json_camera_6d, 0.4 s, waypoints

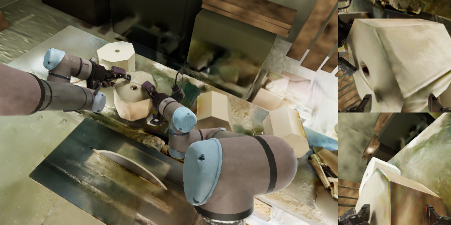R -89 -86 1003, -48 -37 80, 42 70 58, 88. L -199 -133 1015, 68 16 71, -73 29 62, 88. Camera 868, 11 -61 -78
{"right": {"position": [-0.089, -0.086, 1.003], "rotation": [0.773, -0.609, 0.179, 0.418, 0.700, 0.579], "gripper": 0.088}, "left": {"position": [-0.199, -0.133, 1.015], "rotation": [0.108, 0.941, -0.320, -0.725, 0.295, 0.622], "gripper": 0.088}}

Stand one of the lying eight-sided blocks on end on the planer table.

{"right": {"position": [-0.095, -0.076, 1.017], "rotation": [0.769, -0.618, 0.164, 0.419, 0.681, 0.600], "gripper": 0.088}, "left": {"position": [-0.191, -0.117, 1.031], "rotation": [0.101, 0.946, -0.309, -0.714, 0.285, 0.639], "gripper": 0.088}}
